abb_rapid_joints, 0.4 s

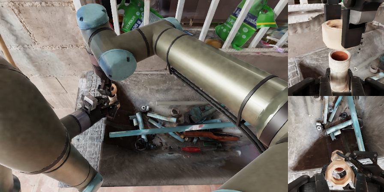R joints 119 -72 88 -107 -90 -49, 466 115 326, 0 0 -100, -98 19 0, 46. L joints 52 -59 152 -244 -88 -180, 465 115 236, 71 -52 -47, -59 -80 0, 33. Camera 78 2 892, 53 -2 -85, -2 -100 2
T_ROB_R: MoveAbsJ [119.2,-71.8,87.8,-107.0,-90.3,-48.7], vmax, fine, tool0;
T_ROB_R: g_MoveTo 46.0;
T_ROB_L: MoveAbsJ [51.8,-59.5,151.8,-244.3,-88.1,-180.4], vmax, fine, tool0;
T_ROB_L: g_MoveTo 32.8;

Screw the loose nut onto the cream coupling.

T_ROB_R: MoveAbsJ [119.2,-71.4,88.9,-108.5,-90.4,-48.7], vmax, fine, tool0;
T_ROB_R: g_MoveTo 5.2;
T_ROB_L: g_MoveTo 0.2;
